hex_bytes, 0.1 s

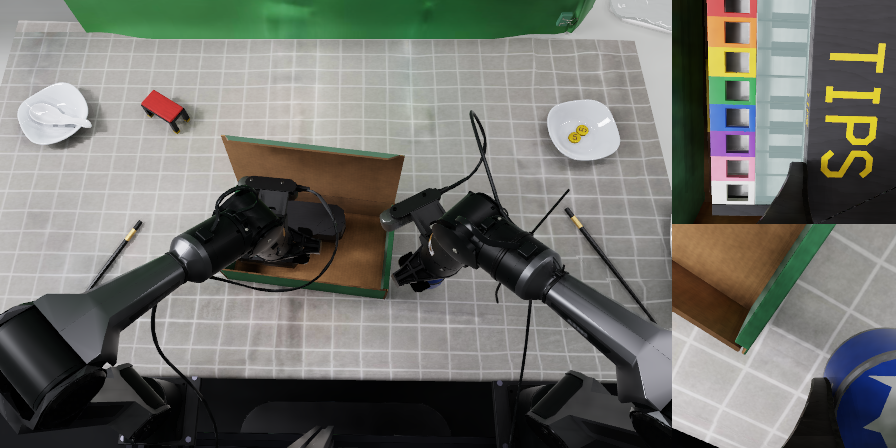R 130 741 195, -3 100 5, 89 1 46, 53. L -103 782 240, 4 99 15, 99 -2 -13, 57. Camera 856, -2 94 34, 100 2 0

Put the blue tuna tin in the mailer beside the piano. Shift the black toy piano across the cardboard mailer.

8008008008008008009747FE7FD8228048017F08D7
